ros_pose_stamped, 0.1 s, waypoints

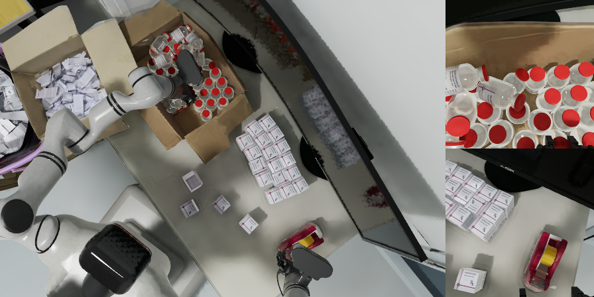R 263 -358 193, 25 2 -97, 9 -100 0, 62. L 484 166 71, 28 -14 -95, -44 -90 0, 22. Camera 307 -82 1396, 7 5 -100, 60 -80 0
right_pose: {position: {x: 0.2625, y: -0.3585, z: 0.1932}, orientation: {x: -0.991, y: -0.043, z: -0.129, w: 0.004}}
right_gripper: {position: 0.0616}
left_pose: {position: {x: 0.4838, y: 0.1658, z: 0.0710}, orientation: {x: 0.962, y: -0.223, z: 0.154, w: 0.036}}
left_gripper: {position: 0.0216}

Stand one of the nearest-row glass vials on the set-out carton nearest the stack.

right_pose: {position: {x: 0.2627, y: -0.3585, z: 0.1931}, orientation: {x: -0.991, y: -0.043, z: -0.129, w: 0.004}}
right_gripper: {position: 0.0620}
left_pose: {position: {x: 0.4838, y: 0.1658, z: 0.1010}, orientation: {x: 0.962, y: -0.225, z: 0.154, w: 0.036}}
left_gripper: {position: 0.0122}
